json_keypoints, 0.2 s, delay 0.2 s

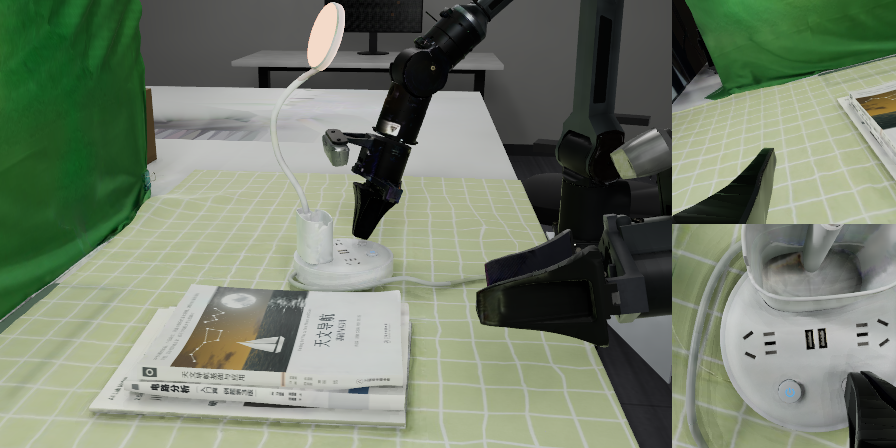R 318 -185 54, 29 10 -95, 34 -94 0, 0. L 181 291 178, 98 -5 -21, -10 -97 -23, 100. Camera 231 740 368, 12 -94 -31, -99 -13 0
{"right": {"points": [283.3, -196.7, 168.5, 314.4, -175.4, 54.2, 321.2, -194.2, 54.3]}, "left": {"points": [64.2, 296.5, 202.8, 175.7, 233.1, 163.7, 187.1, 349.0, 191.8]}}

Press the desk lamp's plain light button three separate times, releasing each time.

{"right": {"points": [280.9, -197.1, 150.8, 306.1, -177.5, 34.7, 312.8, -196.3, 34.7]}}
